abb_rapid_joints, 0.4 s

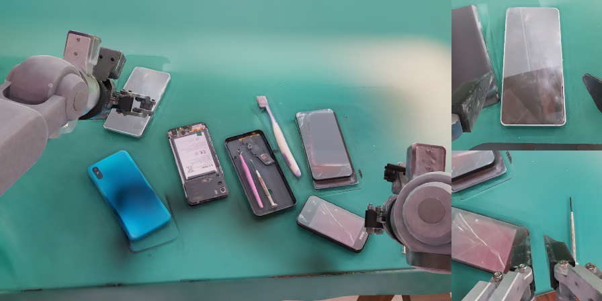R joints 46 36 -90 113 149 -11 62, 515 -224 40, 43 -7 -90, -16 -99 0, 15. L joints -33 -60 83 -59 -106 31 -4, 784 186 52, 60 -23 -76, -35 -94 0, 88. Camera 103 45 853, 57 -3 -82, -5 -100 0
T_ROB_R: MoveAbsJ [46.0,35.7,-90.4,113.2,149.0,-10.6,62.2], vmax, fine, tool0;
T_ROB_R: g_MoveTo 14.8;
T_ROB_L: MoveAbsJ [-32.9,-59.7,83.1,-58.9,-105.5,31.2,-4.1], vmax, fine, tool0;
T_ROB_L: g_MoveTo 87.9;

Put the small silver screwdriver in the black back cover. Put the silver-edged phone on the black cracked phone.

T_ROB_R: MoveAbsJ [45.1,31.4,-88.4,115.3,148.8,-10.3,64.6], vmax, fine, tool0;
T_ROB_R: g_MoveTo 15.1;
T_ROB_L: MoveAbsJ [-34.9,-60.4,87.0,-59.0,-108.3,29.4,-3.6], vmax, fine, tool0;
T_ROB_L: g_MoveTo 88.0;
